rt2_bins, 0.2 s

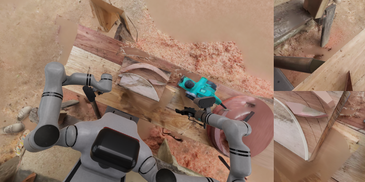R 245 -320 164, -14 26 -95, 47 -83 -30, 62. L 118 253 21, -37 33 -87, 65 76 1, 18. Camera 313 14 908, -9 -4 -99, 39 -92 0

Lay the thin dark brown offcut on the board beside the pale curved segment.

0 128 128 128 128 128 128 7 128 128 129 128 128 128 255
